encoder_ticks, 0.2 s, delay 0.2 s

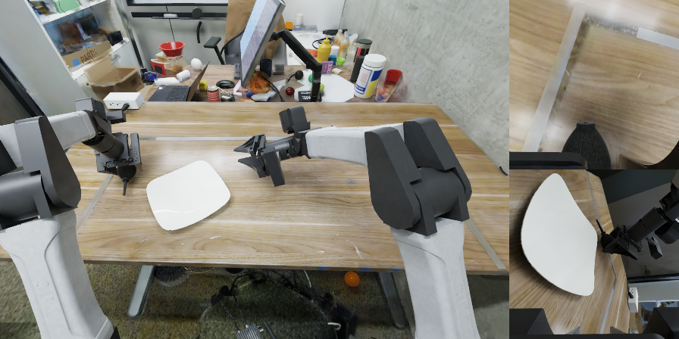R joints 21 134 99 -10 -63 -114, 497 80 93, -2 95 -32, 30 31 90, 33. L joints 22 134 108 -34 4 5, 499 437 20, 48 12 -87, 27 -96 2, 70. Camera 13 24 542, 69 2 -73, 2 -100 -1
2287,3575,3171,1935,1334,748,33,2293,3574,3275,1659,2091,2101,70

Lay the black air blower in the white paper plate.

2287,3575,3171,1935,1333,748,33,2294,3578,3280,1651,2078,2098,61
